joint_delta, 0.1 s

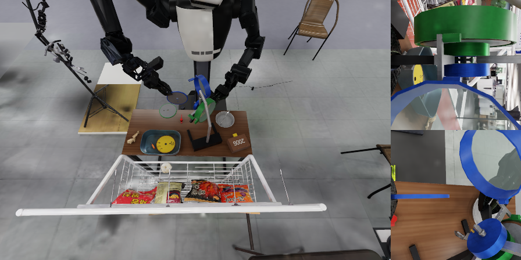R joints 22 -145 11 -120 -76 -19 36, 354 -202 263, -2 59 -81, 100 -2 -4, 5. L joints 20 28 -21 -122 15 5 -16, 387 21 168, 69 -71 -14, -72 -70 0, 11. Camera 955 -73 953, -46 1 -89, 3 100 0

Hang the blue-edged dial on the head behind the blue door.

R596451371628537446606495 L500500500500500500500489
